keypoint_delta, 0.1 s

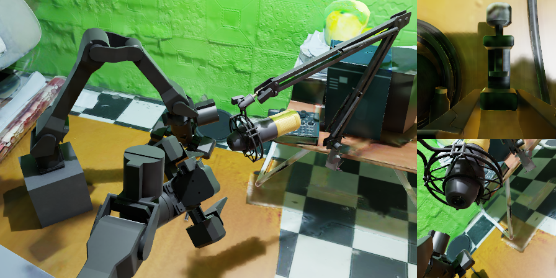R 2 548 540, 58 31 75, 47 63 -62, 85. L -73 869 971, 2 94 33, 93 11 -36, 20. Camera 927, 0 64 76, 100 0 0

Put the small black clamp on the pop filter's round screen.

R500500500498498503502503497 L507468528493499503531503492
